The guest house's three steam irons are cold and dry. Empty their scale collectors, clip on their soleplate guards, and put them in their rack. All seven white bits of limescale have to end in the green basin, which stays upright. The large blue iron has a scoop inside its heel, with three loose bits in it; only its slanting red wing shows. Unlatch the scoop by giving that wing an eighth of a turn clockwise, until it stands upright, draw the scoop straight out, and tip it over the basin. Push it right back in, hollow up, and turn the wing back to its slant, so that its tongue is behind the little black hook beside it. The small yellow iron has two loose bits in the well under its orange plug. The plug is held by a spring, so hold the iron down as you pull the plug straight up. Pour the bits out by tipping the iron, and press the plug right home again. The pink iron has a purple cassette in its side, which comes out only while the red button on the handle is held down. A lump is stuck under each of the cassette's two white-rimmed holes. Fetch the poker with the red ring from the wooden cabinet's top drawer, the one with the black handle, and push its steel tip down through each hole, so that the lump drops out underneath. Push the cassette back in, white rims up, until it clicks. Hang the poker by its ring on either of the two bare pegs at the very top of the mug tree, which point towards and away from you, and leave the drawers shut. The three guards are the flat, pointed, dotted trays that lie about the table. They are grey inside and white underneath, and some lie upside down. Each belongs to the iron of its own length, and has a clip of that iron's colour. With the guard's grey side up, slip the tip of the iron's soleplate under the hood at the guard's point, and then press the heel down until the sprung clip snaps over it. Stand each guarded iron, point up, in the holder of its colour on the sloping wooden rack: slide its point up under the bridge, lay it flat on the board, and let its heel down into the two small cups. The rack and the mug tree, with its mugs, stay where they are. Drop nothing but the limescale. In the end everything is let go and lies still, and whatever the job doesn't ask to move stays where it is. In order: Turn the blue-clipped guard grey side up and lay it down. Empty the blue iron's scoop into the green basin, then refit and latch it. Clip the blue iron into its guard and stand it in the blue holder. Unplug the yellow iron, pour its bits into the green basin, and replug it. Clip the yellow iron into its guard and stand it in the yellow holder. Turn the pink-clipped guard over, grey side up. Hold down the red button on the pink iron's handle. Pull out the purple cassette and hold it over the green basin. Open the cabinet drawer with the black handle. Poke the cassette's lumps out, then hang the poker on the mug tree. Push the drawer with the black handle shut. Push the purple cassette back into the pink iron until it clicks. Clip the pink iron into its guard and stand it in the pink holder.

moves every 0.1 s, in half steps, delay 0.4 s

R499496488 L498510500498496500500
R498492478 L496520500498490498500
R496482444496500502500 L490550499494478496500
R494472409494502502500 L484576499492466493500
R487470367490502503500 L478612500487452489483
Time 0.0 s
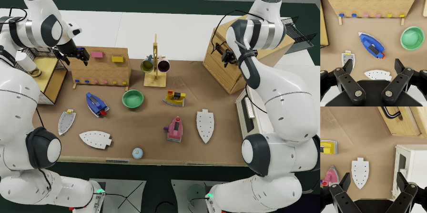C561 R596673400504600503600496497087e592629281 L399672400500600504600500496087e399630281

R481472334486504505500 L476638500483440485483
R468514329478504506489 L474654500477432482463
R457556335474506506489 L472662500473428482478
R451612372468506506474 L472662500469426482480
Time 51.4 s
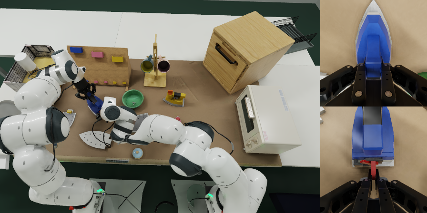C561 R413756375461583540572500570009e534667294 L394747394524594477571500571025e397638300

R489500511 L505514490
R489500511 L505514490
R489500511 L505514490
R489500509 L505514490
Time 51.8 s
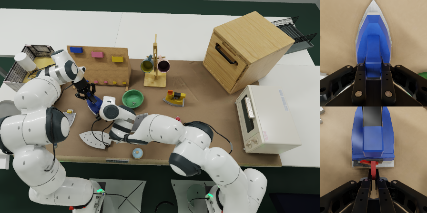C561 R413756375462584540572499570009e534668294 L394747394524594477571500571025e397638300

R489500511 L505514490
R489500511 L505514490
R489500509 L505514490
R487500511506500500492 L505514490
R487500513510500497492 L505514490
R487500513517500489492 L505514490
R485500515525500482492 L505514490
R485500517530500478492 L505514490
R485500517534502478492 L505514490
R485500517534502478492 L505514490
R485500517534502478492 L505514490
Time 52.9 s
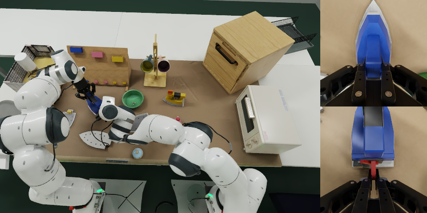C561 R413756375465584541571496570009e533668294 L394747394524594477571500571025e397638300

R485500517534500478492 L505514490
R485500517533500480492 L505514490
R485500517536500478492 L505514490
R487500517538500477492 L505514490
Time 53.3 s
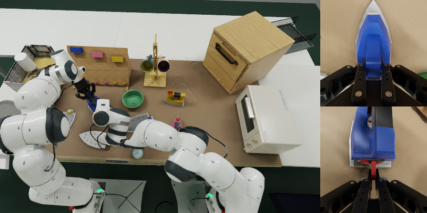C561 R413756375475583551569479569009e529670289 L394747394524594477571500571025e397638300

R489500515540500475492 L505514490
R489500513542500475492 L505514490
R491500511542500475492 L505514490
R493500512540500475492 L505514490
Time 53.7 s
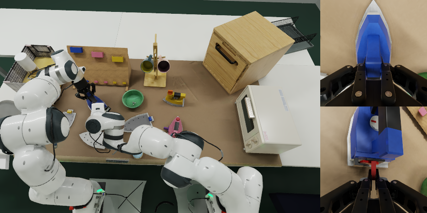C561 R413756375485578560565461566009e525674285 L394747394524594477571500571025e397638300

R493500510536500476492 L505514490
R493500508533500480492 L505514490
R493500508527498486492 L505514490
R493500508521498491492 L505514490
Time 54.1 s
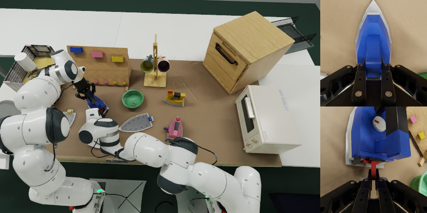C561 R414756375496569572557442558009e521679280 L394747394524594477571500571025e397638300

R493500508514498495492 L505514490
R493500508512500499492 L505514490
R493500508510498499492 L505514490
R493500508510498501492 L505514490
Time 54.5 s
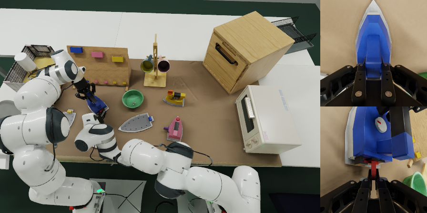C561 R414756376503560580550430551009e518685277 L394747394524594477571500571025e397638300

R493500508510498501492 L505514490
R493500508510498501492 L505514490
R493500508510498501492 L505514490
R493502508510498501492 L505514490
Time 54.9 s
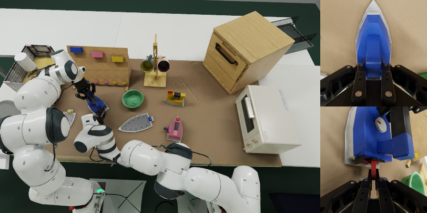C561 R414756376504559581549428549009e517686277 L394747394524594477571500571025e397638300

R496500504506498500521 L505514490
R498500502502500500521 L505514490
R498500502502500500521 L505514490
R498498502502500500513 L505514490
R496492502 L505514490
R496488502 L505514490
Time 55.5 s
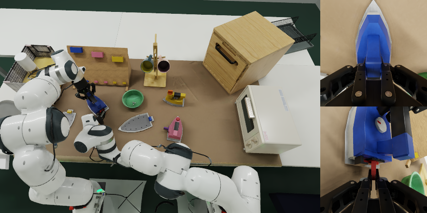C561 R414756376504558581549428549013e517686277 L394747394524594477571500571025e397638300

R499482492 L505514490
R501478482 L505514490
R506470468 L505514490
R513462455 L505514490
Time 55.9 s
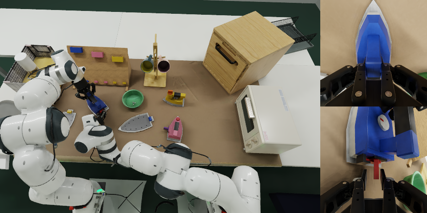C561 R414757375504559581549428549029e517687277 L394747394524594477571500571025e397638300

R522436443500502500500 L505514490
R532412438 L505514490
R569394459486500501500 L505502490
R604386479474498500500 L505490492
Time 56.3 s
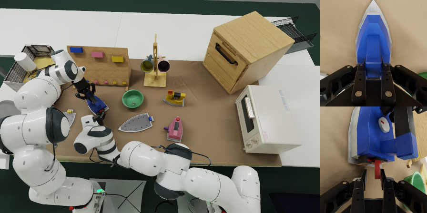C561 R413756374503559581549428550029e517685276 L394747394524594477571500571025e397638300

R644388504458494499500 L504460494498500500490
R665394513448488500500 L506430496500498500490
R677406516444482504500 L546410479500480498490
R682416510443478508500 L581392463502464496490
